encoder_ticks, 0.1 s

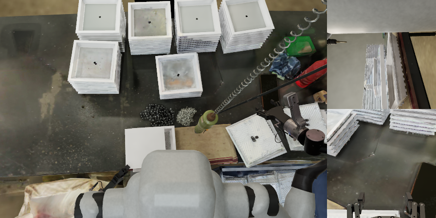R joints -33 35 44 -110 20 35 53, 362 -428 162, 74 33 -59, 39 -92 -2, 71. L joints 60 18 -11 -95 111 -33 66, 136 183 59, 72 -69 0, 0 0 -100, 10. Camera 45 30 1207, 30 -2 -96, -4 -100 0
1668,2445,2548,796,2279,2450,2656,71,2726,2251,1928,962,3307,1677,2798,10

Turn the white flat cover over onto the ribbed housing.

1668,2445,2548,796,2279,2450,2656,71,2724,2257,1934,968,3306,1686,2801,0
